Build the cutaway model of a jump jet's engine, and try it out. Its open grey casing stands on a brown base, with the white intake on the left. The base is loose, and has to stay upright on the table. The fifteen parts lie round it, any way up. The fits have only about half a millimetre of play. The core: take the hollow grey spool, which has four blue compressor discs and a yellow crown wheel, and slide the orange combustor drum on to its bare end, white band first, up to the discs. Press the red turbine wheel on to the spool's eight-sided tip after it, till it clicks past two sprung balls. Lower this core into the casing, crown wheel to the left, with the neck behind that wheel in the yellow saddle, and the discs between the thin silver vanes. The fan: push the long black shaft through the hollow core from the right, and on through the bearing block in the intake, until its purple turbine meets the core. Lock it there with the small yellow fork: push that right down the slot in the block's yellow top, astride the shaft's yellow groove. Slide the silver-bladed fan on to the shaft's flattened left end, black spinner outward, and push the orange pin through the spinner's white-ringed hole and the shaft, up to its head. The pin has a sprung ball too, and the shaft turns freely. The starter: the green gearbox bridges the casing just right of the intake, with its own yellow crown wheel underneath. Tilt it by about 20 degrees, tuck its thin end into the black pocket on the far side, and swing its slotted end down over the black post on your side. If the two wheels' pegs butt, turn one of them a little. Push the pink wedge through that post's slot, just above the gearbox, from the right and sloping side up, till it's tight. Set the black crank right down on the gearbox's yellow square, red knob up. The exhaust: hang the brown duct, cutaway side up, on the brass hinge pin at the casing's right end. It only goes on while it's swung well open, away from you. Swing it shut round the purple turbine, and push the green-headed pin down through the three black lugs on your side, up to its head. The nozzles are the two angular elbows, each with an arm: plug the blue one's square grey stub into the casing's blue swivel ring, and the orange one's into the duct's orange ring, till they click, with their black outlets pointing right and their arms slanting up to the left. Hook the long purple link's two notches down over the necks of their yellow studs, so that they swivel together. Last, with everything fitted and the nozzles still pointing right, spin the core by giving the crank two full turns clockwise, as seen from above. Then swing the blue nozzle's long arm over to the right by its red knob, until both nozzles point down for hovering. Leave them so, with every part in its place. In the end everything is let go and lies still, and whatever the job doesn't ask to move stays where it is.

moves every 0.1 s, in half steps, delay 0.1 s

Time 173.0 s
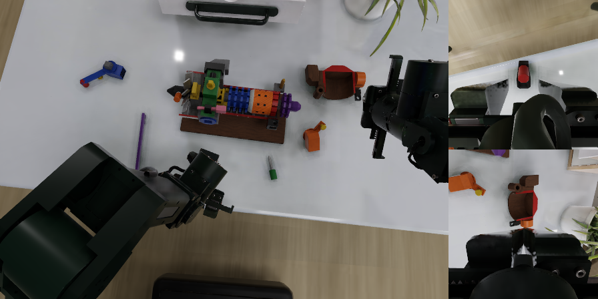C576 R572644311501583556501444583000 L491693269508598515407502536045

L503510510
L500504508
L500500506
L498500506
L498500504
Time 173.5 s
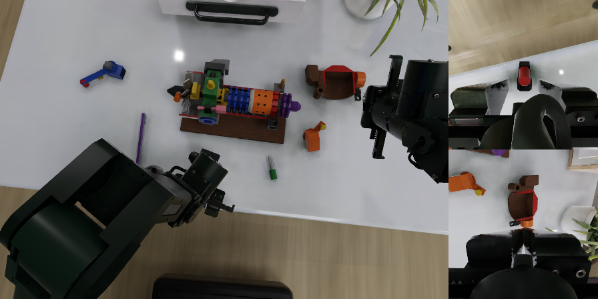C576 R572644311501583556501444583000 L492694270508598516407502536045

L498500504
L500500504
hold
L500500502500500500460
L500500500500500500460
L500500500500502500469
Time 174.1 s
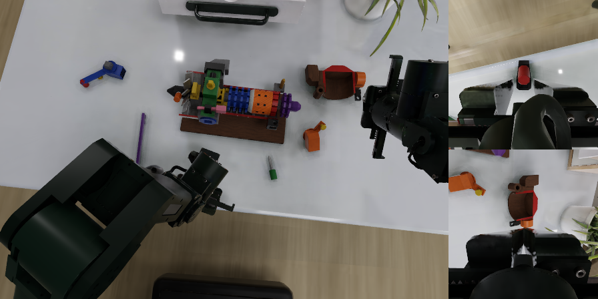C576 R572644311501583556501444583000 L492694270508598517406502535021

L500500500500502500479
L500500500500502500479
L500500500500500500479
L500486500
L500472500
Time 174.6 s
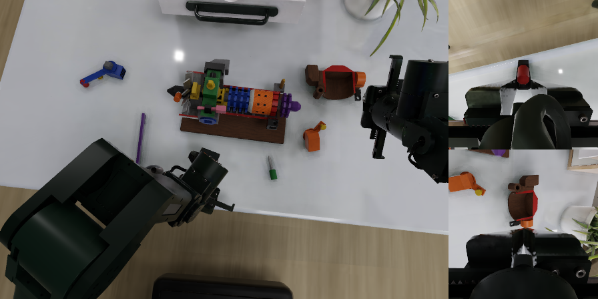C576 R572644311501583556501444583000 L492694270508598517406502535021

L500458500
L500454500
L498464496
L498472496
L498486496
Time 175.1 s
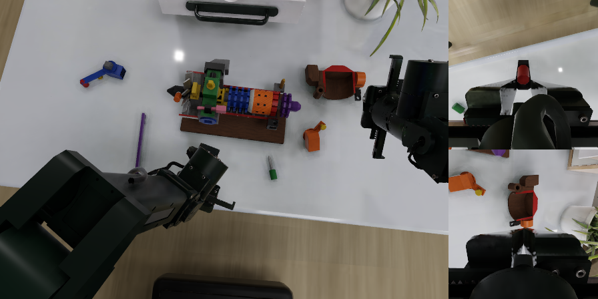C576 R572644311501583556501444583000 L492685270508598517406502535021

L500492498
hold
hold
hold
hold
hold
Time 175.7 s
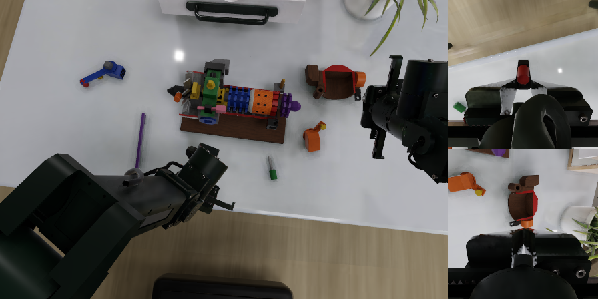C576 R572644311501583556501444583000 L491684270508598517406502535021

hold
hold
L505470516498496500490
L510438534498492500490
L514414565500488500490
L510410582496488500490
